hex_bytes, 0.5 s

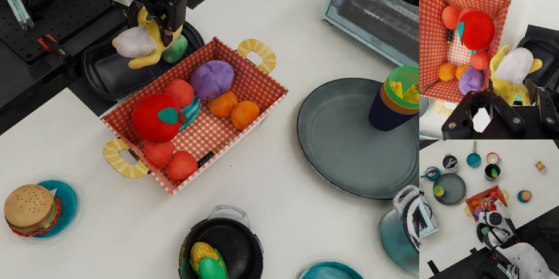R -91 394 404, 3 100 -2, -85 4 53, 59. Camera 563, 1 88 47, 100 -1 0

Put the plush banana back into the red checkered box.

8AF54981880A81071AC87
